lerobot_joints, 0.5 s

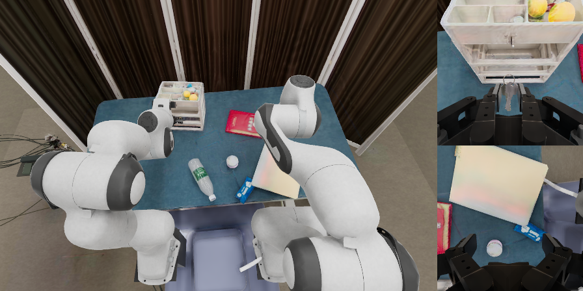R joints -1 -40 -1 -154 1 113 46, 324 -257 292, -3 3 -100, -100 5 3, 85. L joints 1 -9 -11 -160 -13 189 -37, 509 190 220, 61 -5 -79, -9 -100 0, 22. Camera -164 -34 1118, 51 1 -86, -2 -100 -2
{"right_j1.pos": -0.8, "right_j2.pos": -40.1, "right_j3.pos": -1.0, "right_j4.pos": -154.4, "right_j5.pos": 1.0, "right_j6.pos": 112.5, "right_j7.pos": 45.5, "right_grip.pos": 100, "left_j1.pos": 0.6, "left_j2.pos": -9.4, "left_j3.pos": -11.2, "left_j4.pos": -160.2, "left_j5.pos": -13.1, "left_j6.pos": 189.1, "left_j7.pos": -37.1, "left_grip.pos": 26}

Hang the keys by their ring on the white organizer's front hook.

{"right_j1.pos": -0.8, "right_j2.pos": -40.1, "right_j3.pos": -1.0, "right_j4.pos": -154.4, "right_j5.pos": 1.0, "right_j6.pos": 112.5, "right_j7.pos": 45.5, "right_grip.pos": 100, "left_j1.pos": 2.5, "left_j2.pos": -2.5, "left_j3.pos": -13.8, "left_j4.pos": -155.0, "left_j5.pos": -15.0, "left_j6.pos": 195.6, "left_j7.pos": -35.9, "left_grip.pos": 0}
